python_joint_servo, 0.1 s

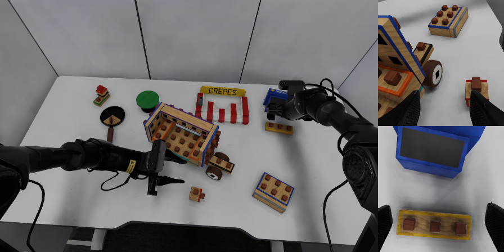R joints 3 122 -87 -13 33 13, 514 -302 72, 47 -9 -88, -3 -100 8, 88. L joints -20 102 -42 89 -51 -23, 264 33 110, 8 -86 -51, -98 4 -21, 46. Camera 20 -8 695, 56 4 -83, 7 -100 0
right.servo_j([0.051, 2.121, -1.512, -0.227, 0.568, 0.221])
right.gripper.move(0.088)
left.servo_j([-0.341, 1.786, -0.727, 1.545, -0.889, -0.409])
left.gripper.move(0.046)

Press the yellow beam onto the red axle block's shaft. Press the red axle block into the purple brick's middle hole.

right.servo_j([0.035, 2.151, -1.587, -0.149, 0.718, 0.198])
left.servo_j([-0.315, 1.883, -0.764, 1.635, -0.957, -0.454])
left.gripper.move(0.048)
